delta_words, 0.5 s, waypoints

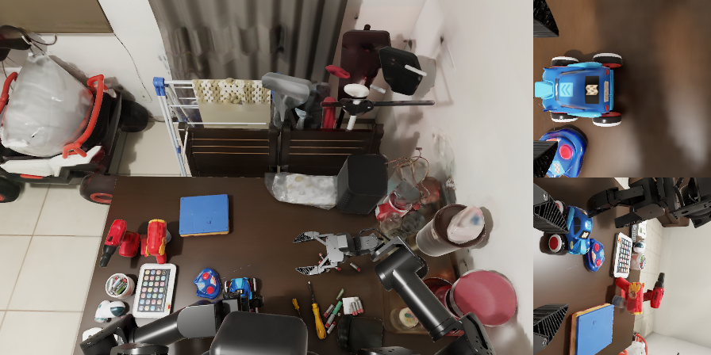R 77 1099 273, -92 39 -3, -7 -9 99, 79. L -112 1203 148, -3 97 26, -99 0 -10, 105. Camera 1327, -2 89 45, 100 2 0

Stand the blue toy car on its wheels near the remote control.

done
